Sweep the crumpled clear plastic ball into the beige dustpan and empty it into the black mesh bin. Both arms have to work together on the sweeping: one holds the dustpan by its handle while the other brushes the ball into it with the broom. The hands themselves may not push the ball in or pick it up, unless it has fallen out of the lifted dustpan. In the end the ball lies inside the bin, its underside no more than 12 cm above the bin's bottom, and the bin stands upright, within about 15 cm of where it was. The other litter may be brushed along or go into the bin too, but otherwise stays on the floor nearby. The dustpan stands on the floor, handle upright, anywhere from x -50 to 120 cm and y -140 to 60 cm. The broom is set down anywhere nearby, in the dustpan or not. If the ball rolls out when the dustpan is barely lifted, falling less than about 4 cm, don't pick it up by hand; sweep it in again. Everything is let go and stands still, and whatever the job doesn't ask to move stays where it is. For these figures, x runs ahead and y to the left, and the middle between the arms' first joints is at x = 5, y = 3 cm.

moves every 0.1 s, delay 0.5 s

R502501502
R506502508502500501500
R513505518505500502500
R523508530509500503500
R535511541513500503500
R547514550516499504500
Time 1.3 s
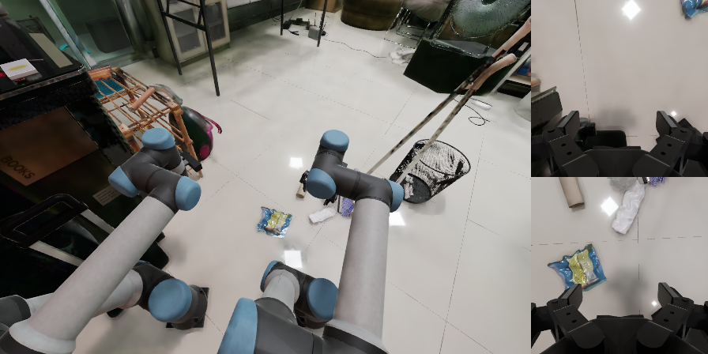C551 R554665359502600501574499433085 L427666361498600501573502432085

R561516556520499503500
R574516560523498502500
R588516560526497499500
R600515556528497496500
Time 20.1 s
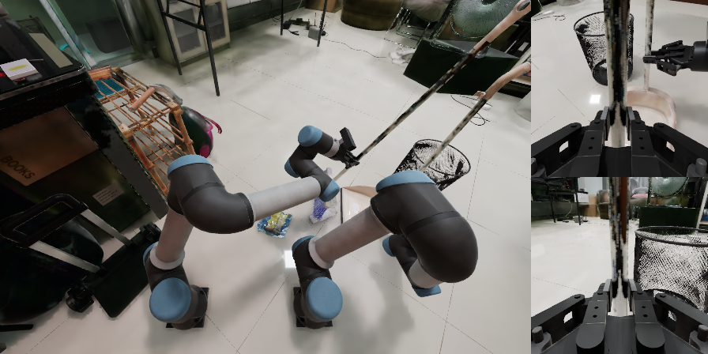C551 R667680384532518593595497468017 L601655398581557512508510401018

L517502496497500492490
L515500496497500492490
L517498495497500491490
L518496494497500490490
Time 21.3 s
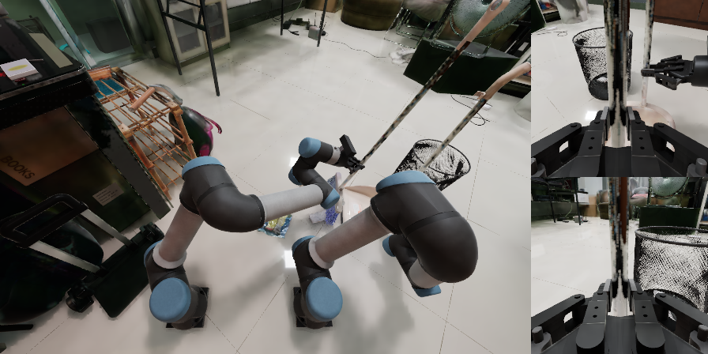C551 R667680384532518593595497468017 L610659397589544511510505401018

L518495495497500491490
L515496496498500492490
L517496495498500491490
L518497494498500491490
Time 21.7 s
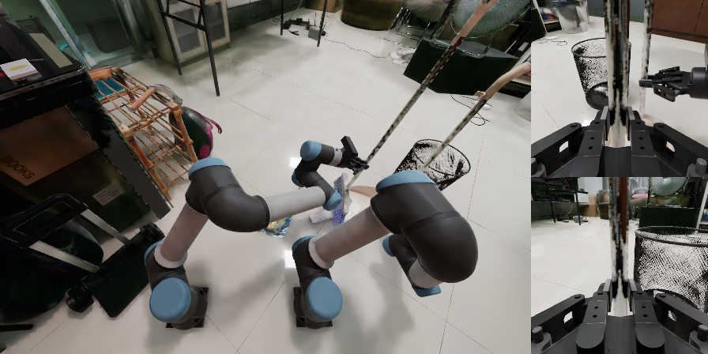C551 R667680384532518593595497468017 L614657396592537510510503401018

L515498495498500492490
L506489497499500496490
L498479500500500501490
L484464504501500506490
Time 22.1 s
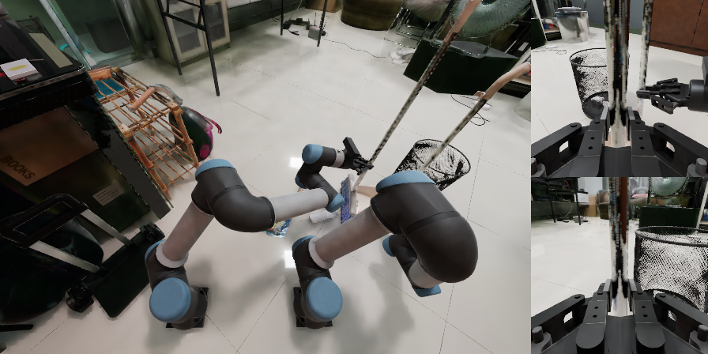C551 R667680384532518593595497468017 L617656395595531509510500400018

L472451507502500510490
L460443511503500513490
L451441513504500514490
L441442521503500511490
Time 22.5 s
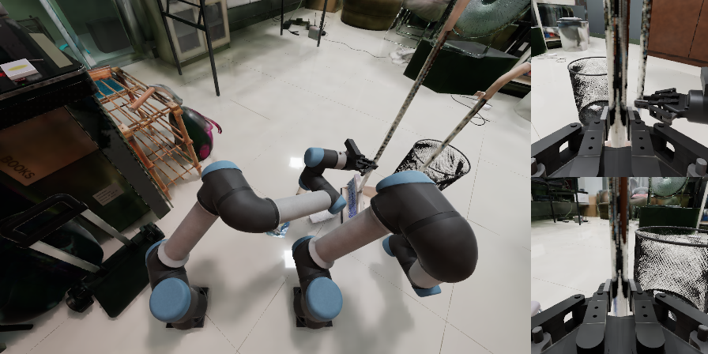C551 R667680384532518593595497468017 L620655394596526509510498401018

L434443529502500508490
L447457525501500504490
L444458530
L442457532
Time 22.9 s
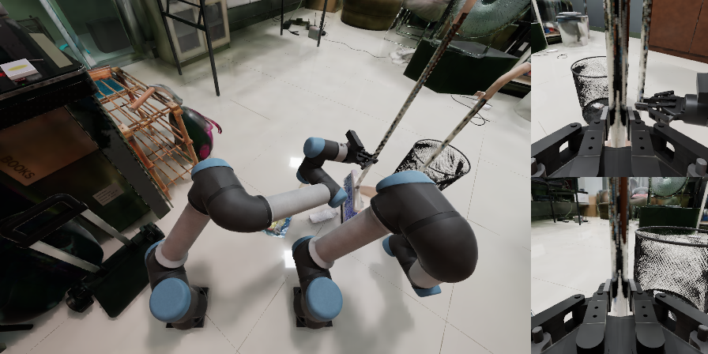C551 R667680384532518593595497468017 L614644396594534510510501400018

L436453537
L448461530
L445459532
L460469523
